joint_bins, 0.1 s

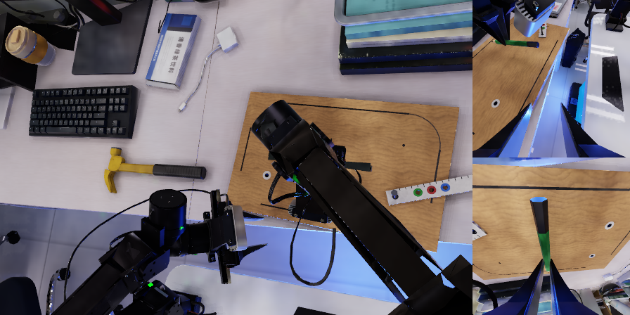R joints 47 119 100 -59 4 -129, 313 21 80, 18 9 -98, 6 99 10, 10. L joints -18 53 20 -22 35 43, 174 137 72, 22 -71 -67, -96 -29 -1, 46. Camera 156 -177 830, 18 44 -88, 14 -90 -42

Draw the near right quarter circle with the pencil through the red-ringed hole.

134 134 125 140 139 120 0 128 128 128 128 128 128 134
